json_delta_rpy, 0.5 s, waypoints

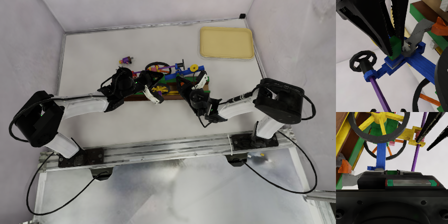R 282 -75 155, 91 37 -18, 3 38 92, 18. L 288 9 187, 44 -85 -28, 9 35 -93, 20. Camera -145 5 885, 36 -2 -93, -9 -100 -2

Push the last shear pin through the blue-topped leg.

{"right": {"position": {"x": 2.0, "y": -0.3, "z": 2.0}, "rotation": {"roll": 0.1, "pitch": -0.2, "yaw": 0.4}, "grip": 0.04}, "left": {"position": {"x": 0.0, "y": 0.2, "z": -0.2}, "grip": 0.21}}
